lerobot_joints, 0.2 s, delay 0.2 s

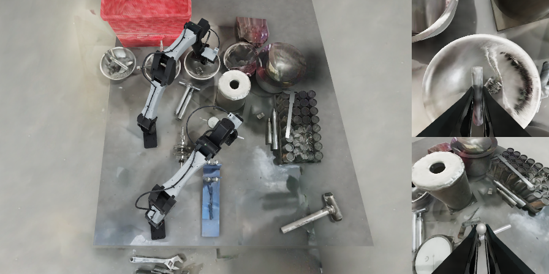R joints 42 115 109 -40 1 0, 411 139 223, 53 46 -72, 66 -75 1, 14. L joints 51 138 125 -76 18 84, 341 562 66, 25 -18 -95, -56 -83 1, 17. Camera 262 -113 1280, 3 20 -98, 99 -13 0
{"right_j1.pos": 42.1, "right_j2.pos": 115.3, "right_j3.pos": 109.4, "right_j4.pos": -39.9, "right_j5.pos": 0.5, "right_j6.pos": 0.3, "right_grip.pos": 14, "left_j1.pos": 50.9, "left_j2.pos": 138.5, "left_j3.pos": 125.0, "left_j4.pos": -75.5, "left_j5.pos": 18.0, "left_j6.pos": 84.3, "left_grip.pos": 17}

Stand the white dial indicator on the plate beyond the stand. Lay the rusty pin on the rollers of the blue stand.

{"right_j1.pos": 42.1, "right_j2.pos": 112.5, "right_j3.pos": 110.5, "right_j4.pos": -41.1, "right_j5.pos": 0.5, "right_j6.pos": 0.3, "right_grip.pos": 0, "left_j1.pos": 51.0, "left_j2.pos": 137.3, "left_j3.pos": 126.7, "left_j4.pos": -77.3, "left_j5.pos": 17.7, "left_j6.pos": 84.3, "left_grip.pos": 3}
